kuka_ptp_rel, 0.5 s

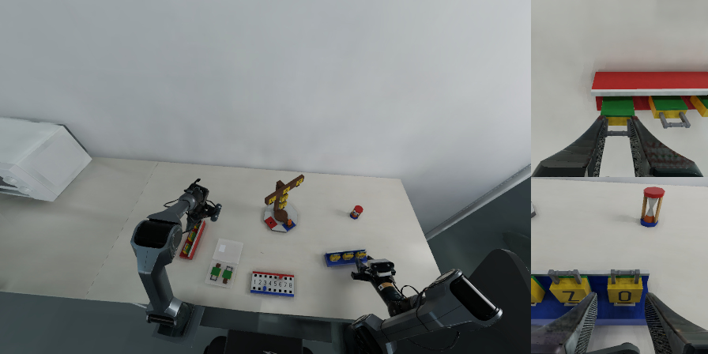R joints -56 111 -10 -64 -62 -6, 261 -371 50, 85 18 -49, 20 -98 -2, 47. L joints 4 113 -69 17 56 83, 347 342 79, -1 26 -97, -100 8 3, 26. Camera -56 18 917, 63 4 -78, 10 -100 2

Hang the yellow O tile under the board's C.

R: PTP_REL {A1 2.64, A2 1.74, A3 -0.53, A4 3.16, A5 -0.79, A6 -1.04}
R: GRIP(46.7)
L: GRIP(15.3)
